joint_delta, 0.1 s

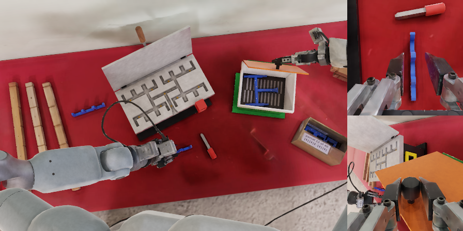R joints -2 60 -43 25 48 -42 -84, 575 -178 262, -5 84 -54, 43 -47 -77, 24. L joints 38 -34 58 -100 -38 12 -4, 280 83 76, 29 -54 -79, -88 -48 0, 26. Camera 122 68 1431, 20 3 -98, 16 -99 0

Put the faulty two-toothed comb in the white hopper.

R501499496503506500502476 L500501501501500501502501
